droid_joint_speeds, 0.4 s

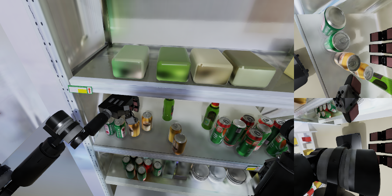R joints 134 -94 -76 -119 -89 137 0, 328 -475 77, 52 1 -85, -85 -3 -52, 81, tips -30 89 163, -6 173 197, -11 198 173, -6 218 145. L joints 29 80 135 88 -7 -44 142, 657 75 154, 13 -92 -37, -91 -26 32, 81, tips -26 -97 159, -6 -182 188, -12 -203 163, -12 -221 133. Torso joints 161. Base. Camera 105 0 685, 81 -1 -59, 0 -100 1

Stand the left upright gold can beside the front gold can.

[0.00, 0.00, 0.00, 0.00, 0.00, 0.00, 0.00, 0.32, 0.000, 0.000, 0.000, 0.000, 0.000, 0.000, 0.000, 0.000, 0.000, 0.000, 0.000, 0.000, -0.15, 0.37, 0.03, -0.59, 0.19, 0.22, -0.07, 0.34, 0.000, 0.000, 0.000, 0.000, 0.000, 0.000, 0.000, 0.000, 0.000, 0.000, 0.000, 0.000, 0.000, 0.000, 0.000, 0.000]
